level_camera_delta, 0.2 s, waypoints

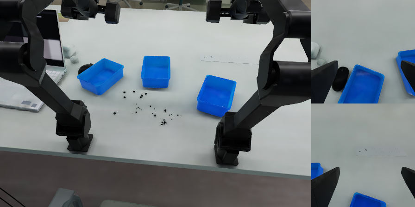R 256 275 670, 9 65 76, 99 -1 -10, 86. L -200 295 715, 9 69 72, 99 4 -16, 86. Camera 557, 1 71 70, 100 -1 0

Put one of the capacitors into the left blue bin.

L514532493488518515500
